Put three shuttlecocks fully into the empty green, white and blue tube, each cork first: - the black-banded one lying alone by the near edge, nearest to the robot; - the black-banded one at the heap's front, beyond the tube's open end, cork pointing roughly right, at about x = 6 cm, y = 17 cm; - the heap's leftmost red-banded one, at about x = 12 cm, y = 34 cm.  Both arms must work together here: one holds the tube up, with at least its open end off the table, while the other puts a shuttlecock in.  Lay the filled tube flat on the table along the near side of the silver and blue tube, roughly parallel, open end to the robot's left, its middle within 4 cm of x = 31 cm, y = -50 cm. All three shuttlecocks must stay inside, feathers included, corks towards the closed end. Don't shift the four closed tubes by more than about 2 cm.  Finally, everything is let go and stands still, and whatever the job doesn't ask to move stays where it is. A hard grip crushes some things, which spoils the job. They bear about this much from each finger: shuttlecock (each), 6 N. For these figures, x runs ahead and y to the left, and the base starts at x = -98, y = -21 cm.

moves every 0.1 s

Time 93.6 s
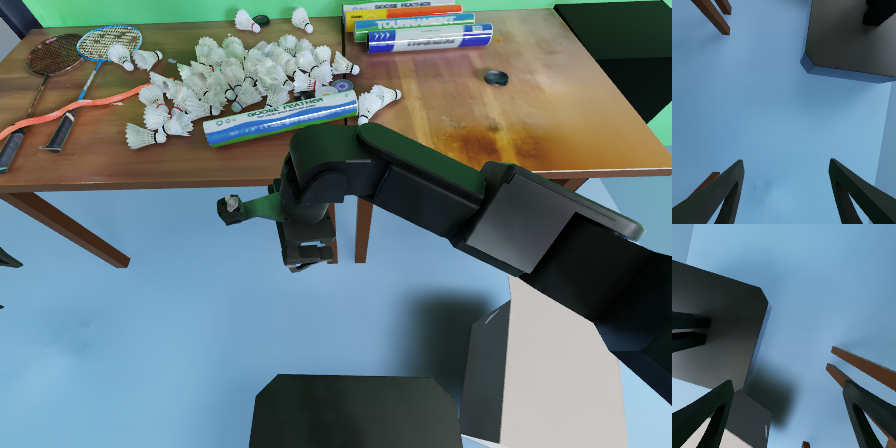C559 R478602305467594491472500596084e568571293 L369606291534594504512500401065e363521231

B521502500
B520502500
B520502500
B520502500
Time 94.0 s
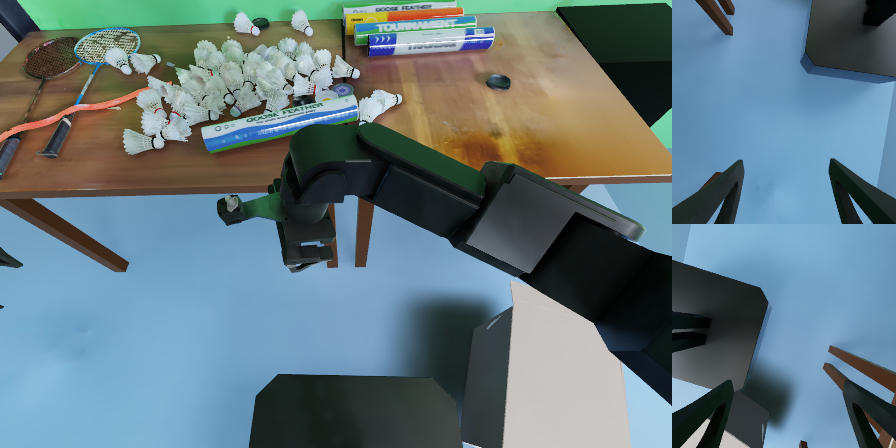C558 R479608304467594491473500596084e569577293 L370612292534594504512500401065e364527231

B520502500
B521502500
B521502500
B521502500
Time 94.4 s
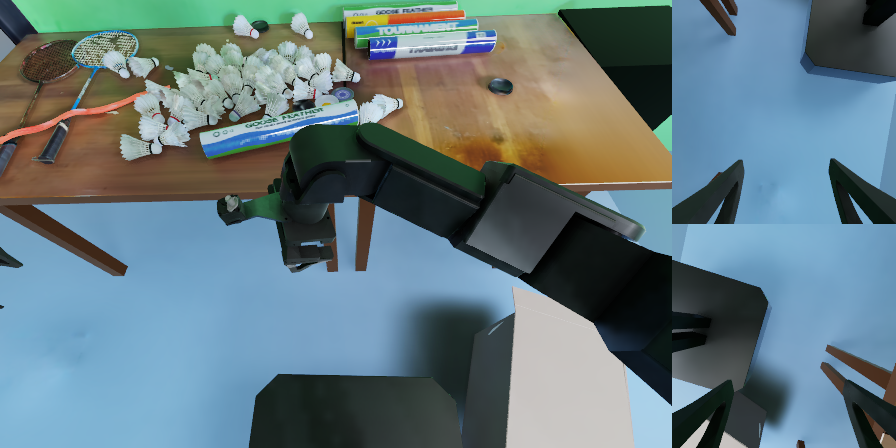C559 R479604304467594490472500596084e570574294 L371609290534594504513500401065e366524230

B521502500
B521502501
B520502501
B520502500
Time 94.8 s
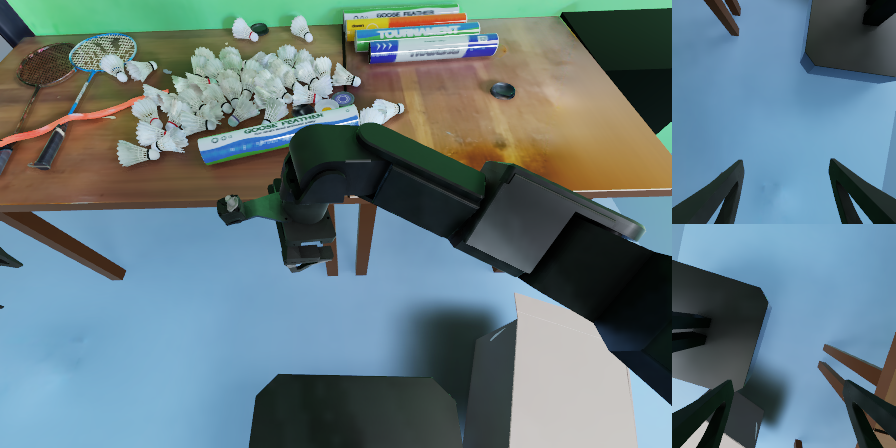C558 R477604307467594490471500596084e568574297 L368608293534594504513500401065e363523232

B520502500
B520502500
B521502500
B521502500
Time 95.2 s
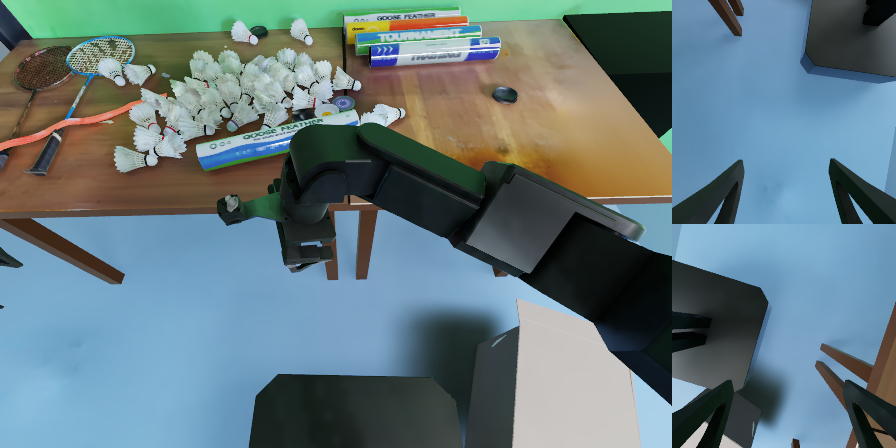C559 R478605305467594490471500596084e569574295 L369609290534594504514500401065e365524229

B521502500
B521502500
B521502500
B520502500
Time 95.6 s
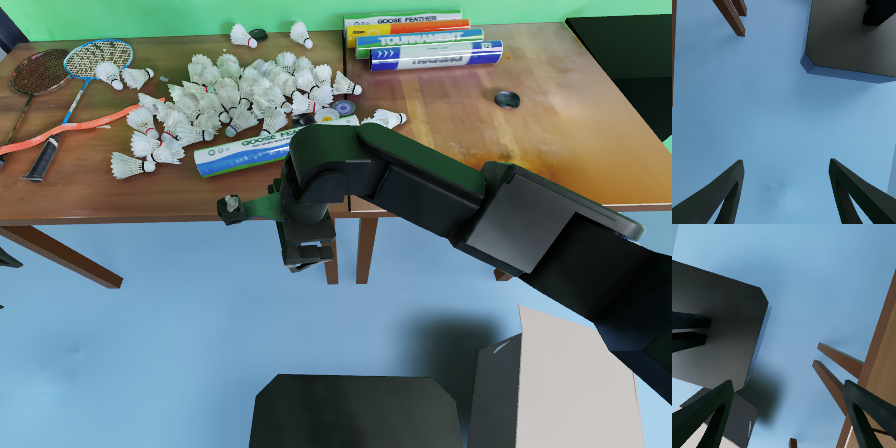C558 R478603303467594491472500596084e569573292 L369607289534594504512500401065e364522229

B520502500
B520502500
B520502500
B521502500
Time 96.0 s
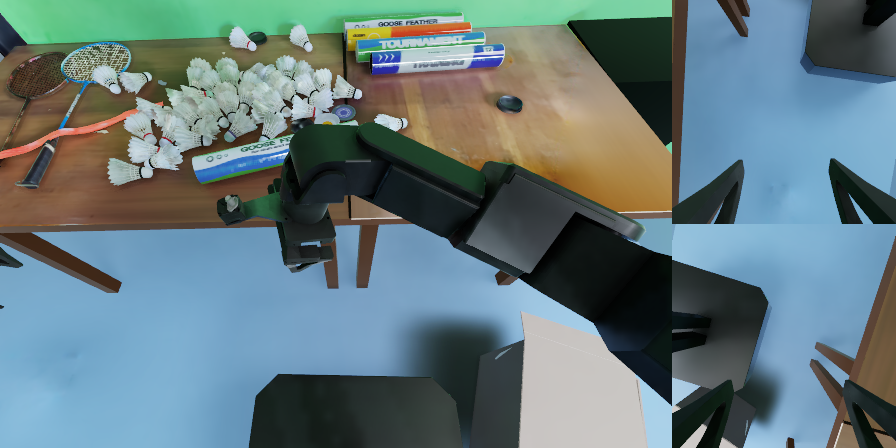C559 R478602302467594490472500596084e569571292 L369606288534594504513500401065e364521227

B521502500
B521502500
B521502500
B521502500
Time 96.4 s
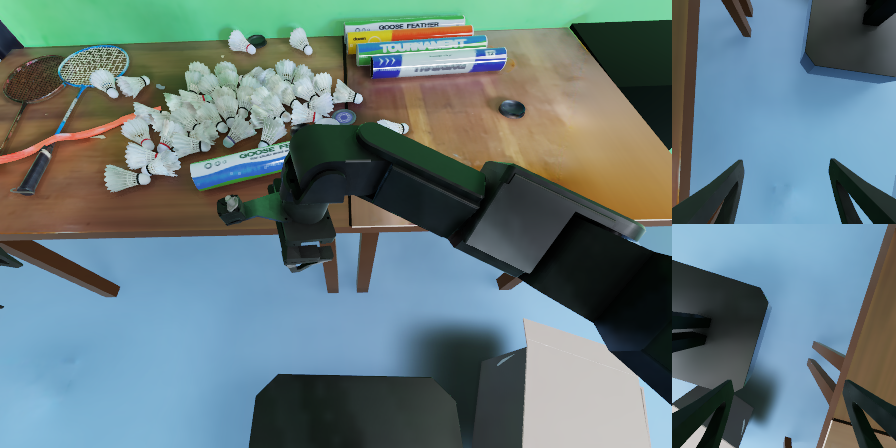C558 R478605305467594490472500596084e568574294 L369609291534594504513500401065e364524230

B520502500
B520502500
B520502500
B520502500
